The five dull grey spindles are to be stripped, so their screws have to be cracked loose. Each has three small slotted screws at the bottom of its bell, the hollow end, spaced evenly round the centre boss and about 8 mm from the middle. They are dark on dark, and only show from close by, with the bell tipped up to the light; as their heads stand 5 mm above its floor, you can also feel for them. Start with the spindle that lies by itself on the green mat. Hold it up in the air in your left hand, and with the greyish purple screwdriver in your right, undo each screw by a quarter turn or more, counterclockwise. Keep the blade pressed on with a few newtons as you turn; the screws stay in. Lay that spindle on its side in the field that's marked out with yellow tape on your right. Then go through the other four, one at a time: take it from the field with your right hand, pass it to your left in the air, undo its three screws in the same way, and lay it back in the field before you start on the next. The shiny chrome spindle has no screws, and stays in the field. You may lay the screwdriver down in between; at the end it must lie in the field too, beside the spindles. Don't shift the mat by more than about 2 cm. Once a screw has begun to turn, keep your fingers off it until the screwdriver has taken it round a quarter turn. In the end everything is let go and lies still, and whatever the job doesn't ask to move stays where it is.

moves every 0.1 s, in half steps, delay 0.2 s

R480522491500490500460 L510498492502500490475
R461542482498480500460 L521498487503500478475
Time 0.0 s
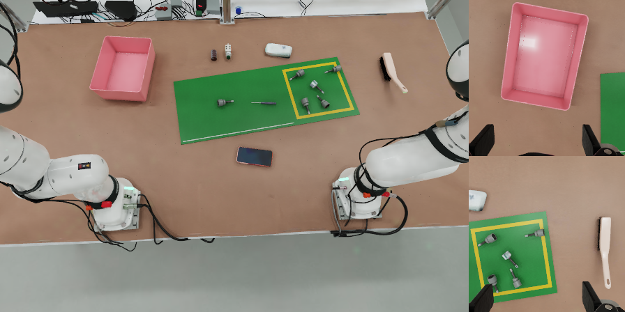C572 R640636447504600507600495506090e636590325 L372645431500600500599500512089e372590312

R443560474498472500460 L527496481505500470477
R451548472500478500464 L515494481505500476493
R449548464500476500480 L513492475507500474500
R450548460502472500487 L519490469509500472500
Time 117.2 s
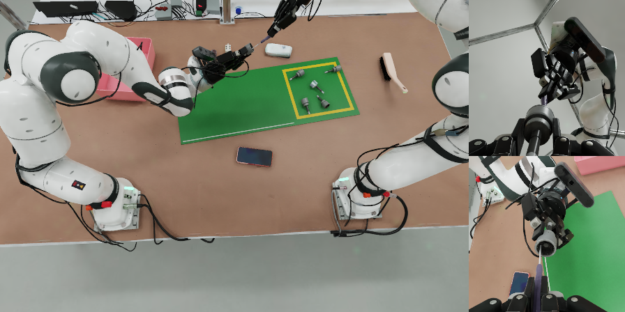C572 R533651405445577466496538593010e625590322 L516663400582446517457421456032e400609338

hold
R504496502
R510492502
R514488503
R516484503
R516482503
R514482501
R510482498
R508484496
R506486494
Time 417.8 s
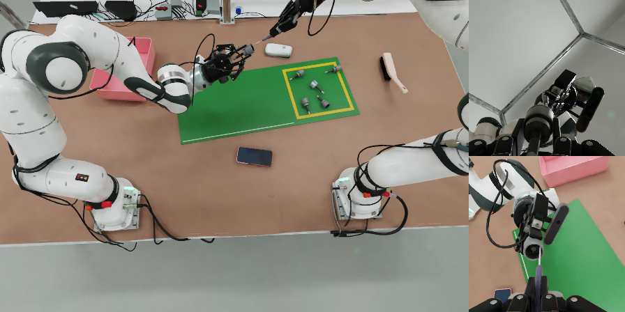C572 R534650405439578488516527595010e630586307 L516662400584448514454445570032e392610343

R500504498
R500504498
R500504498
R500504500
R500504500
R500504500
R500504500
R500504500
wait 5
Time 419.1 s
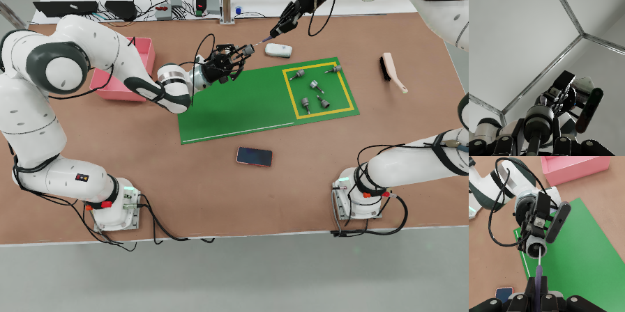C572 R534651404439578487515528595010e630586307 L516663400584448514454445570032e392610343

R504498502
R508494502
R516490503
R522486505
R524482503
R524480501
R522480499
R518480499
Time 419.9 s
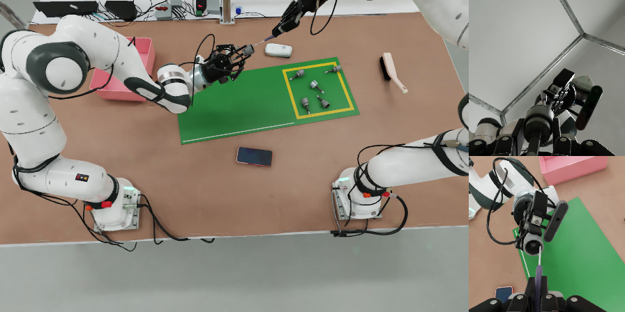C572 R536650405439578487516528594010e630586307 L516663400584448514454445570032e392610343

R530474501502494500491
R542466504502492502491
R556462508504490504491
R564462511506488506491
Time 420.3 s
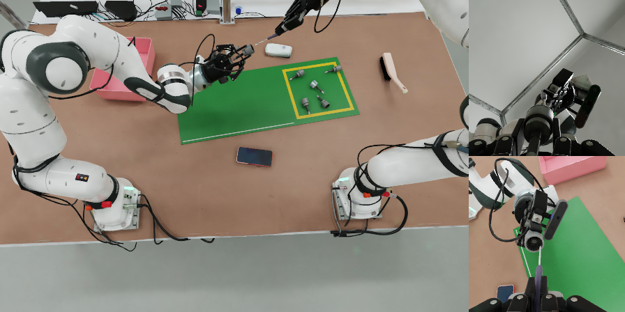C572 R539648405439578487516529594010e631586306 L516663400584448514454445570032e392610343

R548500510507480512491
R528538507507474518491
R508560506507474520491
R494582506505474522491 L500498500508496502490
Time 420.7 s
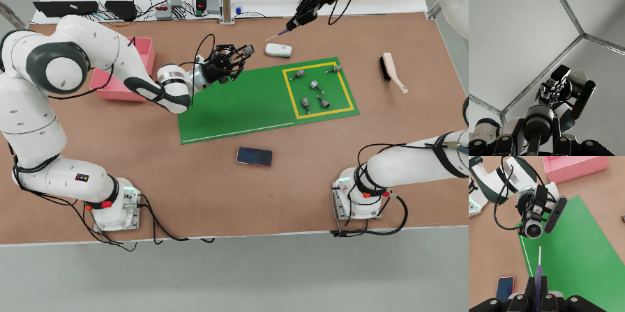C572 R548646407437577485511528595010e632586306 L516663400584448514454445570032e392610343

R486592507505476522491 L500498500516490503490
R482594511505476522491 L500498500520488503490
R483572513505482518491 L500498500518490503490
R483570515505484520491 L502498498518488503490
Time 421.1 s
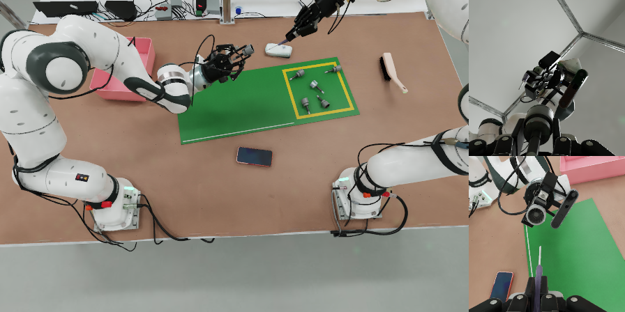C572 R548660406433571477495527596010e632587311 L515663400584448514452441565032e392610343

R483572515507484522491 L502496498520488503490
R483582515507480522491 L502496498524486503490
R485568513507484518491 L500494500518488503490
R483574515505484520491 L500494502518488503490
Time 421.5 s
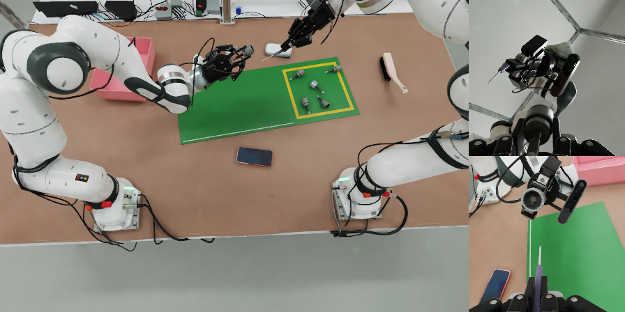C572 R547670406431567472486525596010e630588317 L516663400584448514450434557032e392610343

R481576517507484520491 L500492502520486503490
R483584517507482522491 L500492502524484503490
R485568517507486520491 L500490502518488503490
R483572519505484520491 L500490502518488503490
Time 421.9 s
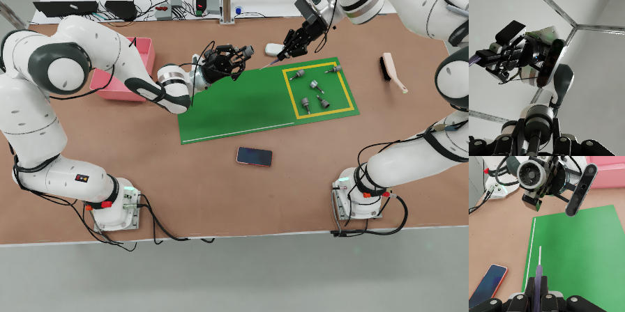C572 R546682406429562467475523594010e628590325 L516664400585449514449428546032e393610342

R481574521507484520491 L500488502520486503490
R477582523507480522491 L500488502524484503490
R479566523505484520491 L500488502520488501490
R477570523505484522491 L500486502520488503490
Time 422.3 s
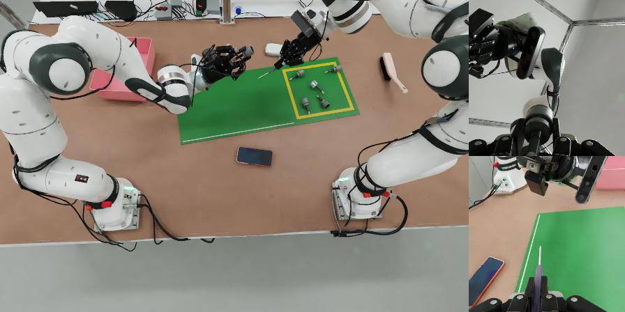C572 R545694406428558462466519592010e626594334 L516664400585449514447423535032e393610342

R475572523505482524491 L500488502520486503490
R475578521505480526491 L502486502524484503490
R477562521503482522491 L502486502518488503490
R477568523503482522491 L502486502520488503490
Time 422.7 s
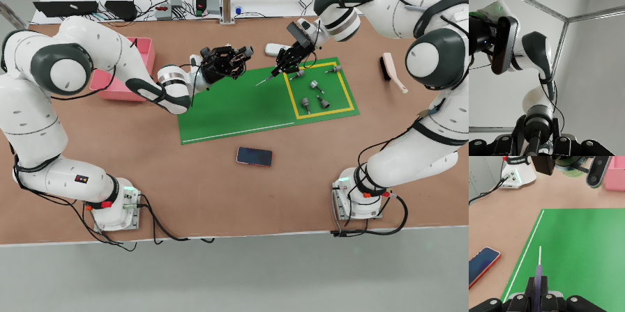C572 R544706407428554457457515589010e624600343 L515664400584448514447419523032e394610342

R475572523505482524491 L500486504520486503490
R475580521505480524491 L500484504524484503490
R479566519503482522491 L500484504520488503490
R481572517503482520491 L502484502520486503490
